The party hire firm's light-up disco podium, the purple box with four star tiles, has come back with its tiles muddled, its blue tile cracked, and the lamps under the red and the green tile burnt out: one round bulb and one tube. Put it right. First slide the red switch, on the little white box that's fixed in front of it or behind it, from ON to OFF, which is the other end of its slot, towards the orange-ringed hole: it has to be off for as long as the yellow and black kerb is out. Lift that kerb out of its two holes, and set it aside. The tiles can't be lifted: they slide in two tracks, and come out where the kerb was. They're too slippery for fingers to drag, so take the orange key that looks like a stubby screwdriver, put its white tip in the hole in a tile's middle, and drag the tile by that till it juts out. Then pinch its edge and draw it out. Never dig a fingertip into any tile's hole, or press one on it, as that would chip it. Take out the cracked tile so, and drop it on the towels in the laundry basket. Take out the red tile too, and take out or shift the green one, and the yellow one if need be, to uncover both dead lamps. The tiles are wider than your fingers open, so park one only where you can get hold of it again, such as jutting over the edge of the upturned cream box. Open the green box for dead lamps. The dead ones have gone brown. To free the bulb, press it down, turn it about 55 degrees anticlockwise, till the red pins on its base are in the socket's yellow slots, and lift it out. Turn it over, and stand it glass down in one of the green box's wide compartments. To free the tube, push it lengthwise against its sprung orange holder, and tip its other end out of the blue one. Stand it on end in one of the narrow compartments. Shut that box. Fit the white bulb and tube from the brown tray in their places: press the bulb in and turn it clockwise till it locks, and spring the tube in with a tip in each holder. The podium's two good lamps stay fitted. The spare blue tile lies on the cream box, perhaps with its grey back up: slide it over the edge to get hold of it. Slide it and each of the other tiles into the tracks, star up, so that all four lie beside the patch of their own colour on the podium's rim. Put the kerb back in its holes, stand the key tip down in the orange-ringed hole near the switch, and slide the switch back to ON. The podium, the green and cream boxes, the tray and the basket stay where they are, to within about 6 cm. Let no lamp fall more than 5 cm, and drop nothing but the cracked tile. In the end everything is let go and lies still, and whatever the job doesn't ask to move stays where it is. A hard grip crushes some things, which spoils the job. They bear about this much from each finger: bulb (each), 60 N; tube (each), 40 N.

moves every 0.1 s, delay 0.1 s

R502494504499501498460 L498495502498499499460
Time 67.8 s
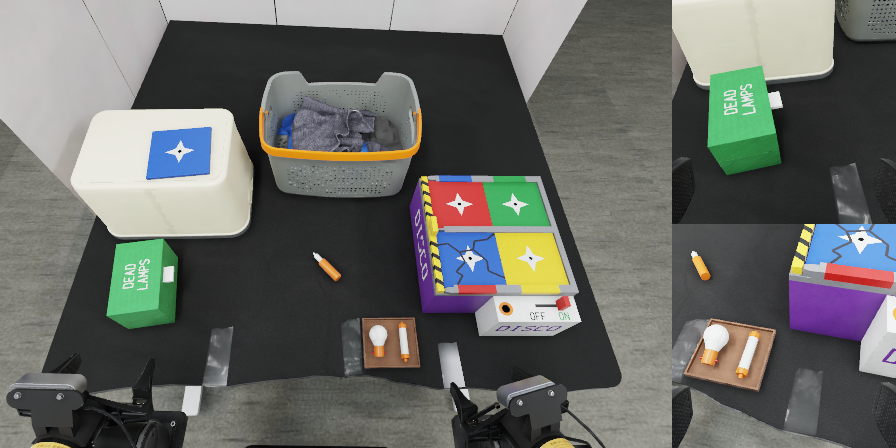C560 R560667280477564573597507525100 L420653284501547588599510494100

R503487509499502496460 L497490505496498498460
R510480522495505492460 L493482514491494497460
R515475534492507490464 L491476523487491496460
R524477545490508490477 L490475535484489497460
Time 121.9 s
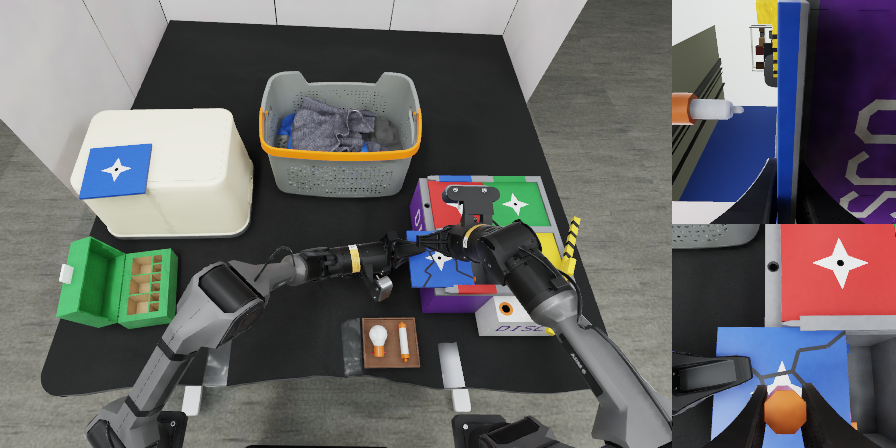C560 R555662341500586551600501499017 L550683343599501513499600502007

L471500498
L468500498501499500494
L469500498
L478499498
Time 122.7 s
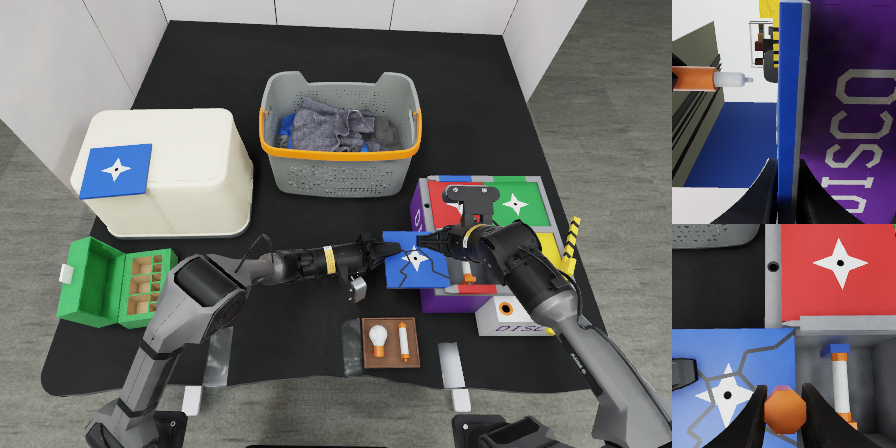C560 R555662341500586551600501499017 L537682343599502515498600501007

L479486499500500506494
L484483498501500503494
L488480496
L482466498502495503494
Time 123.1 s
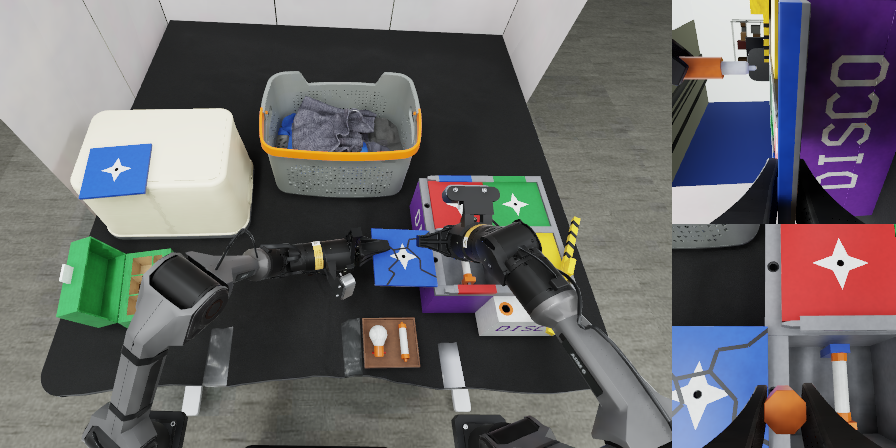C560 R555662341500586551600501499017 L531680343598509515491600501007

L474453501503490505494
L464443517504482507494
L459438531505477508494
L456438545504473507494
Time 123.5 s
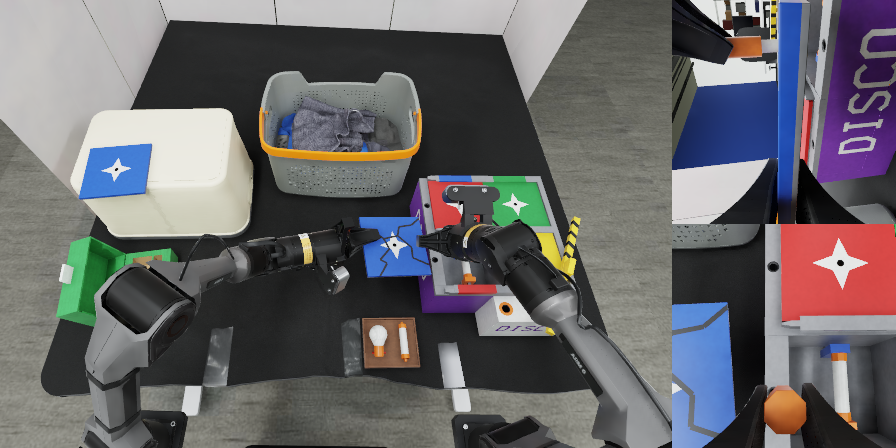C560 R555662341500586551600501499017 L523667345595516528482598504007

L455439553503471505494
L456442559503470503494
L455443562502470501494
L454449565500470500494
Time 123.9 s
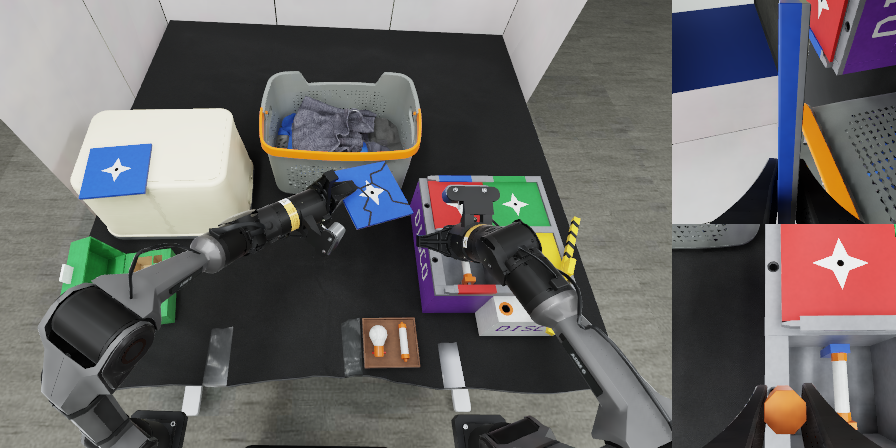C560 R555662341500586551600501499017 L510651364579522557473596500007

L453455567498469499494
L453466569496469498494
L454478569495470498494
L457491566494472497494
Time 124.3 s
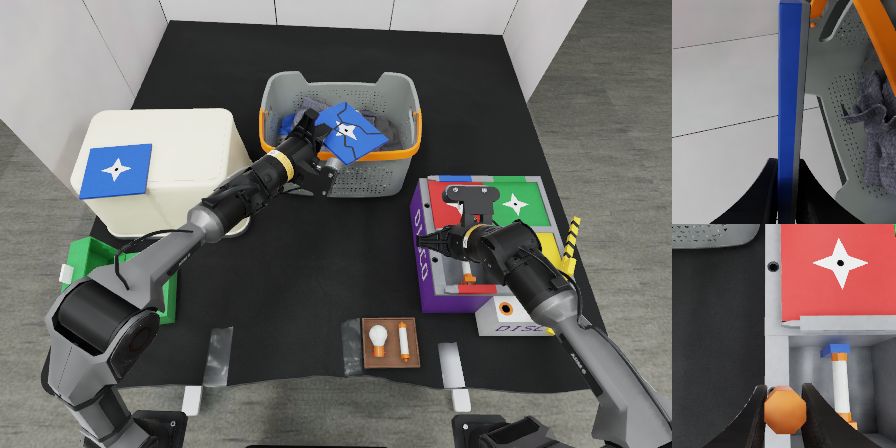C560 R555662341500586551600501499017 L497639388554524580474596489007

L460498563494474496494
L467500557497478494494
L474500551499481494494
L483507539500487495494
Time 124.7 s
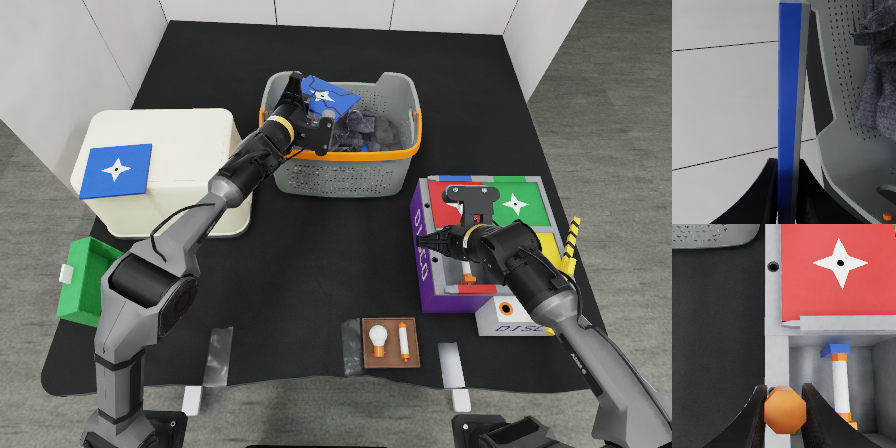C560 R555662341500586551600501499017 L486642410530530591481595475007

L490513529500492497494
L494511517500496498494
L496505509
L496494503
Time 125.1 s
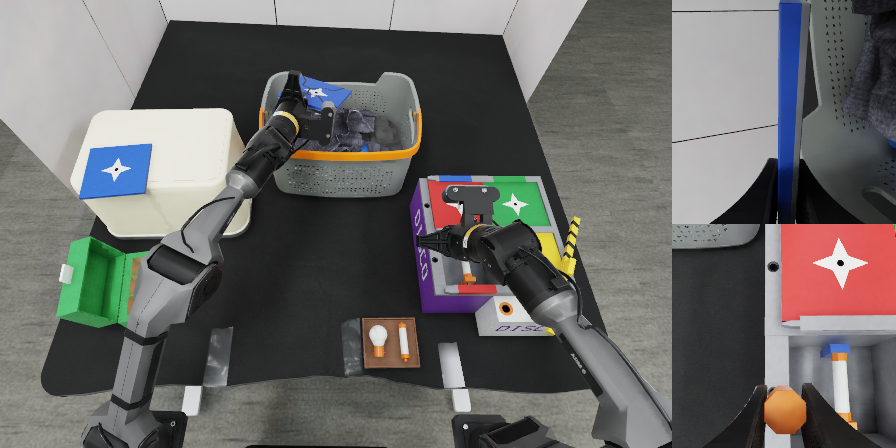C560 R555662341500586551600501499017 L484651419522533592486594469007

L497485502503499499494
L497483501504500500494
L497483501504500500494
L497484501504500500494
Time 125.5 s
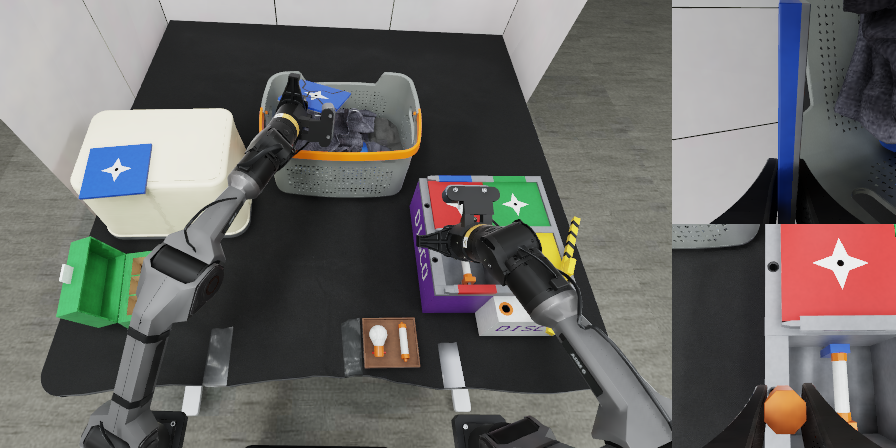C560 R555662341500586551600501499017 L484652420521534592487594468007

L498484501504500500494
L498485501503500500494
L498486500
L498490500
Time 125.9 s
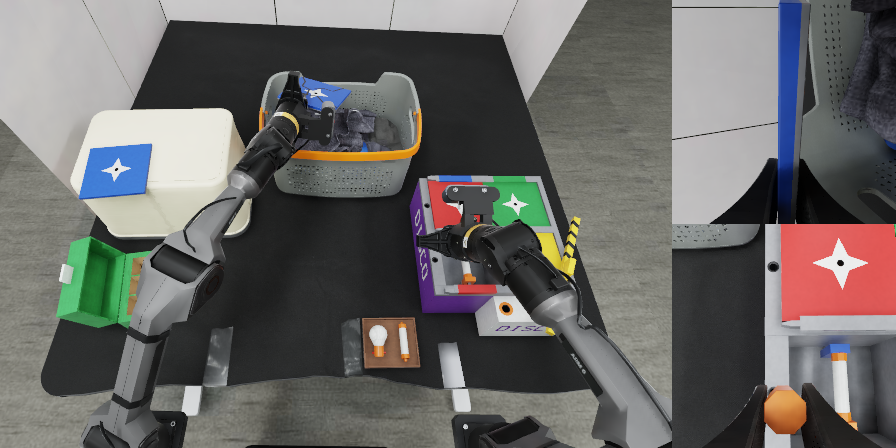C560 R555662341500586551600501499017 L484651420521532592487594470007

L499495500
L499498500
hold
hold
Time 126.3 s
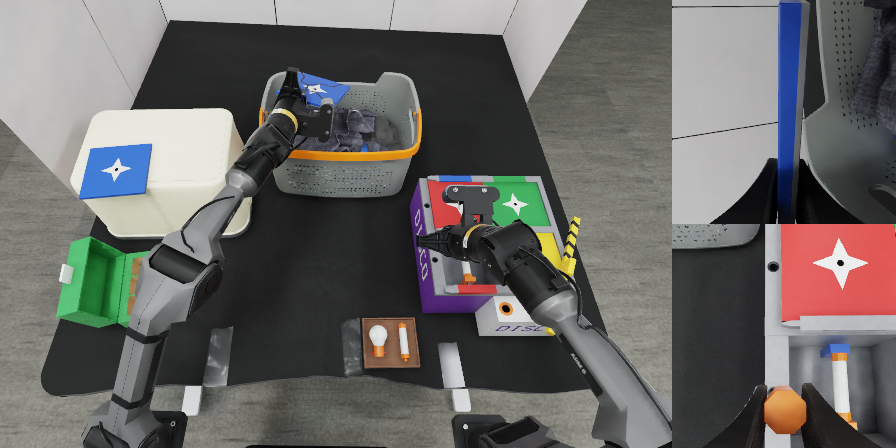C560 R555662341500586551600501499017 L483649420521531593487595471007

hold
R501493512502500501490 L500500500500500500540
R502485524504501501490 L500500500500500500540
R510483546504501501490 L500501500500500500540
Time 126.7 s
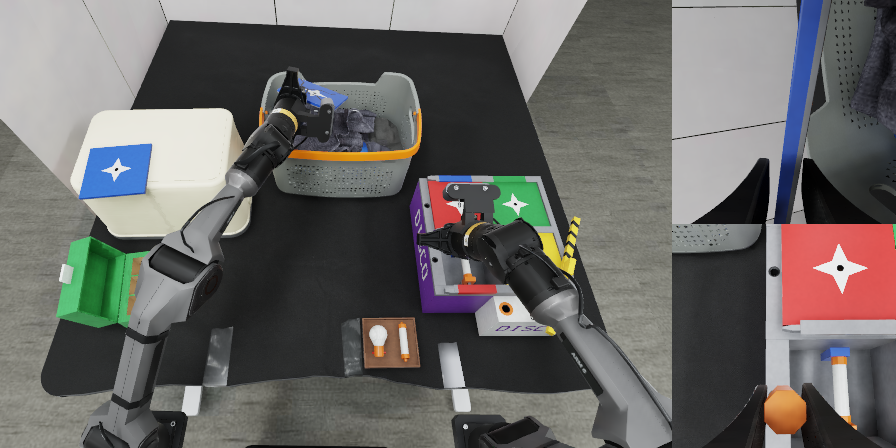C560 R555660343499585552600502499017 L483648420521531593487595471027

R517486562 L500503500499500500533
R527496568500501499490 L501506500499500500519
R533505567 L501506500499500500507
R532521550496501499490 L502504496
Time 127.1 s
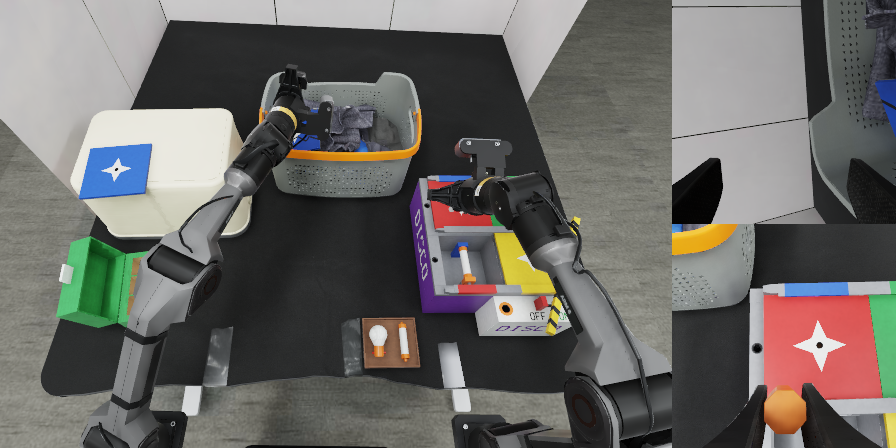C560 R562654363499583556600503497017 L483646420521530593487595472069

R528531535494500499490 L503501493499501500500
R517532517495500499490 L503492484500502500460
R508527507497500500490 L502482477502502500460
R503516503 L515471471505508499474
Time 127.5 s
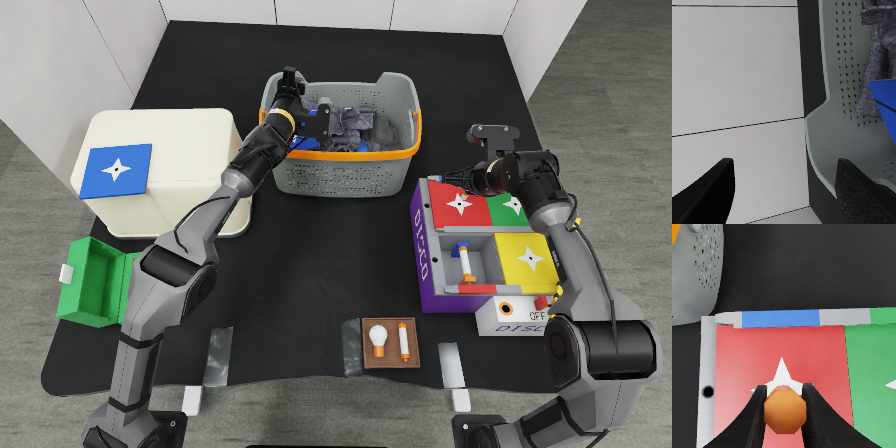C560 R571662373501586551600501497017 L482646417521531593488595471046

R501510502 L531464468508514499493
R501508502 L554473464510522498500
R501507501 L568484462510528498500
R501507501 L575505461509531499500
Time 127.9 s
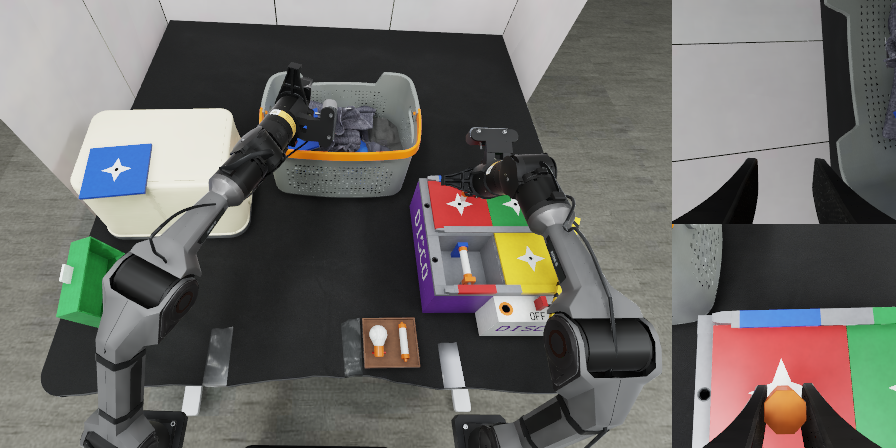C560 R571664374500586552600501497017 L491634407537521591487598482030

R501506501 L575520460507531500500
R501504501 L570533460505529499500
L566541460503527499500
L561551462501525498500
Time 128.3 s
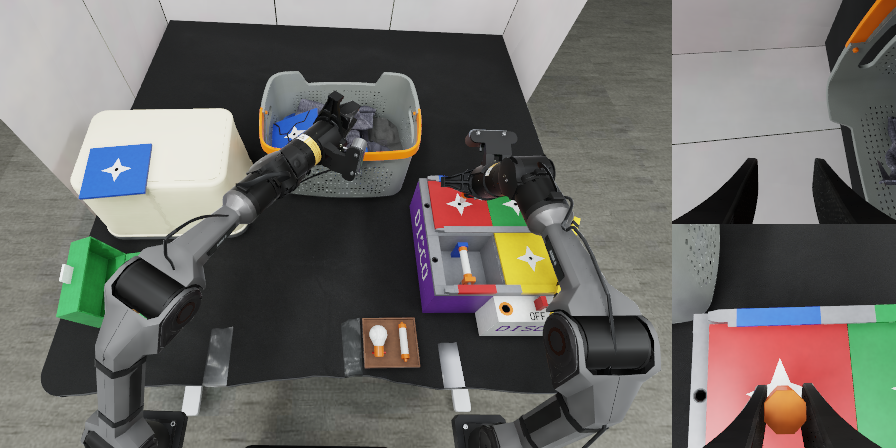C560 R571666374500586551600502497017 L514638393566513574486599495030

L557559464499524498500
L553563467499522497500
L551563469500521496500
L549560472502520494500
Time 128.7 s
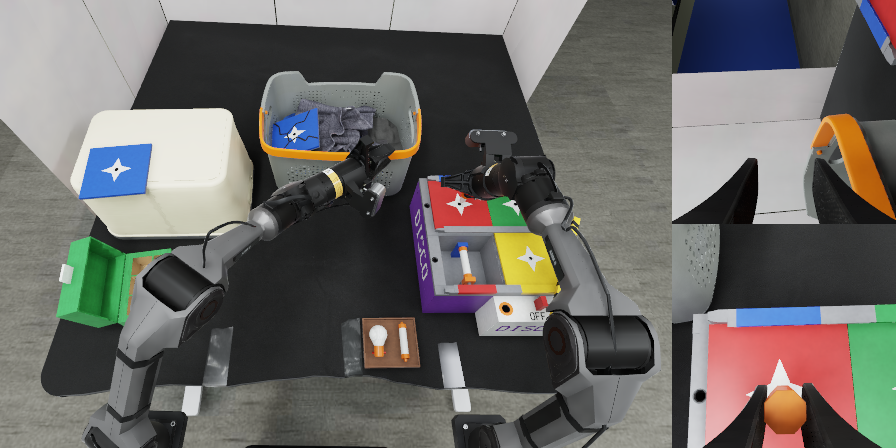C560 R571666374500586551600502497017 L532655381584510554489599499030

L548556475504519492500
L540551482503515492500
L532549486502512494500
L519537491500507497500
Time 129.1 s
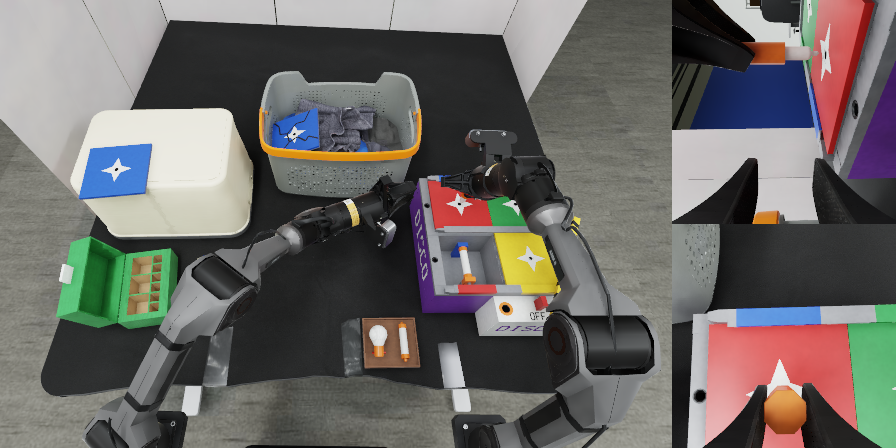C560 R571666374500586551600502497017 L546674372593502536497600503030

L509525493499503499500
L504512495
L503504496
L503504497
